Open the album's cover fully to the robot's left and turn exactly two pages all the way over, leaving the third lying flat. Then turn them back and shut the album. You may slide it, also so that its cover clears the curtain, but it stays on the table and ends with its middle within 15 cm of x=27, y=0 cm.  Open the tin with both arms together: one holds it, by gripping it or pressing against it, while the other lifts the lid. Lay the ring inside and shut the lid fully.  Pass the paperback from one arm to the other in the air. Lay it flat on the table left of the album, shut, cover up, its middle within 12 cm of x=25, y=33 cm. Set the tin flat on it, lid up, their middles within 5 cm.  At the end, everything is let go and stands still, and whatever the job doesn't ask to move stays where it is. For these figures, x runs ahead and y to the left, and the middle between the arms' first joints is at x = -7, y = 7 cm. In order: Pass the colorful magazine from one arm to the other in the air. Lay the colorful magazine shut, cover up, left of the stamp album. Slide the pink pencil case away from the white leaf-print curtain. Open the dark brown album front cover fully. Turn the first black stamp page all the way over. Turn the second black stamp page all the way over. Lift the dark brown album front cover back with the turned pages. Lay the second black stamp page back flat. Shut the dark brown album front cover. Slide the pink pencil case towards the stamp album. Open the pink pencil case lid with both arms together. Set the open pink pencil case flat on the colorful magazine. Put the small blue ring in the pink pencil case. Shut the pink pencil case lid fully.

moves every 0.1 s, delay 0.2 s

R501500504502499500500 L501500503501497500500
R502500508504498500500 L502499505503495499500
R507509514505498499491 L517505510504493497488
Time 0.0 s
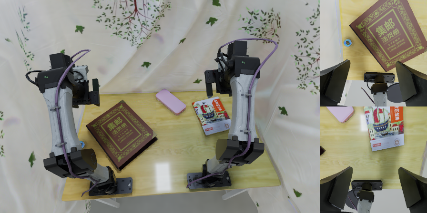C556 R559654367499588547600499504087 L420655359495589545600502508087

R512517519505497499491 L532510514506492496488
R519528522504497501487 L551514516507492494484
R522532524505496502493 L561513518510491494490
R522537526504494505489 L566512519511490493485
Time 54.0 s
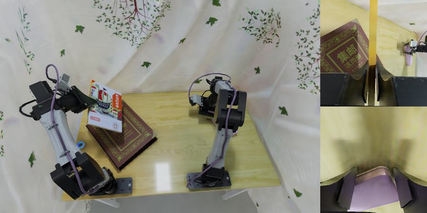C556 R563729388470595503511500599069 L423660368535553577579439507011

R497473492500499496500
R497463494500499496500
R497457498502499496500
R499455502504499496500
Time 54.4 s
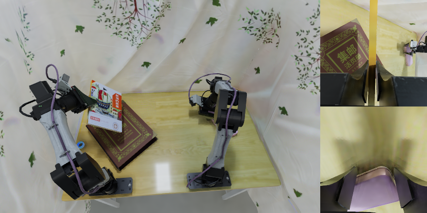C556 R563728387470595502511501599069 L423660368535553577579439507011

R501466497502500496500
R501476493500500496500
R501483491500500496500
R502485491500500496500
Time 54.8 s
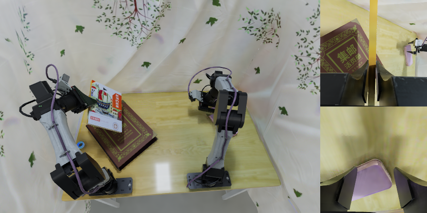C556 R562720390471595505510498600069 L423660368535553577579439507011

R502485493501500496500
R503485493501501496500
R502487494501500497500
R501492495
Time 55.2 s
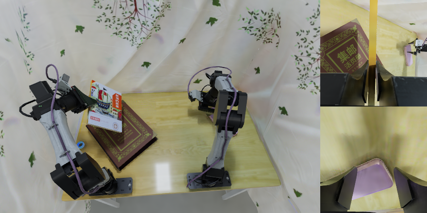C556 R562719390472596505510498600069 L423660368535553577579439507011

R501500495
R500504496
R500504497
R500504498
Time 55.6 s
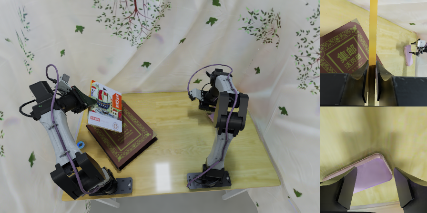C556 R562715389474596506510496599069 L423660368535553577579439507011

R500504498
R500502499
R500502500
R500501501
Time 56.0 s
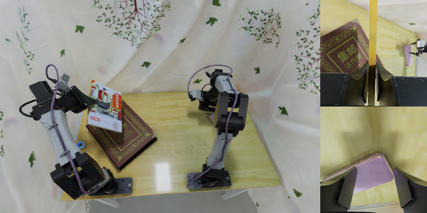C556 R562715388474596505510497600069 L423660368535553577579439507011

hold
R496501505501505502500
R493501509502510504500
R478501518504518509500
R464501527507525514500
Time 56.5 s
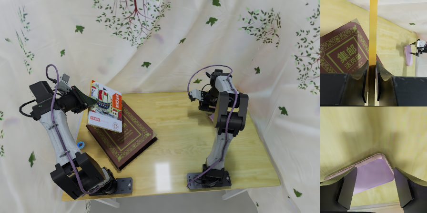C556 R562716388474596505511498599069 L423660368535553577579439507011

R446502534507530520493
R435502536507533525493
R429499537505533528490
R426498535503532531494
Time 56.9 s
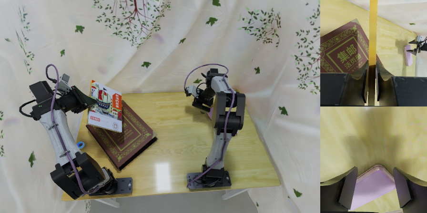C556 R553717392468594514533497594065 L423660368535553577579439507011

R424495533501530533491
R422495530499527534495
R421494526496524535491
R420493524494521536494
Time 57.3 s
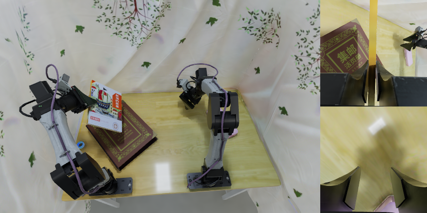C556 R532717398453585526559508580054 L423660368535553577579439506011

R420493519490518537491
R420494515487515537494
R420493509484512538494
R421490504483509538500
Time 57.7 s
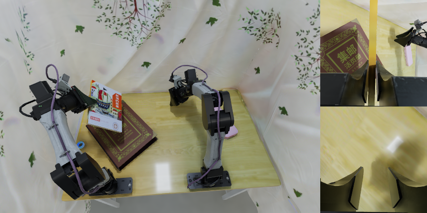C556 R510716402437571532569532565043 L423660368535553577579439506011

R422488498479506537500
R423487493477503537500
R427489488475499534500
R431491483474496532500
